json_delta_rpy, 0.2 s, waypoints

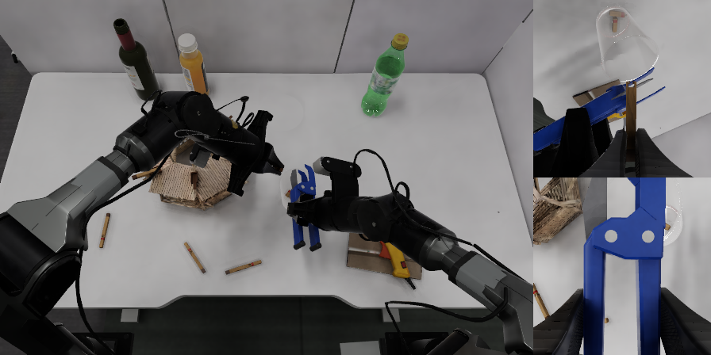R 257 -82 139, 33 45 -83, 4 -89 -46, 46. L 311 -20 218, 3 -59 -81, 89 -36 29, 6. Camera -5 -8 859, 42 0 -91, 1 -100 0

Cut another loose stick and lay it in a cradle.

{"right": {"position": {"x": 0.0, "y": 0.0, "z": 0.5}, "rotation": {"roll": -0.1, "pitch": -0.2, "yaw": 0.5}}, "left": {"position": {"x": -15.7, "y": 67.1, "z": -24.7}, "rotation": {"roll": 12.1, "pitch": -8.5, "yaw": -17.2}, "grip": 0.00}}
